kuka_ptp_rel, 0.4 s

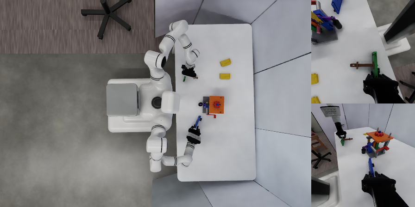R joints -5 106 -94 -78 -101 -64 91, 278 -169 45, 31 64 -70, 90 -43 1, 18. L joints -29 -71 149 96 113 53 -122, 223 255 21, -1 -14 -99, -96 27 -2, 10. Camera -17 -50 2007, 0 3 -100, 100 -2 0

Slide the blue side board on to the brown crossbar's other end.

R: PTP_REL {A1 0.40, A2 0.58, A3 -0.12, A4 1.46, A5 -0.03, A6 0.55, A7 -1.02}
L: GRIP(0.0)
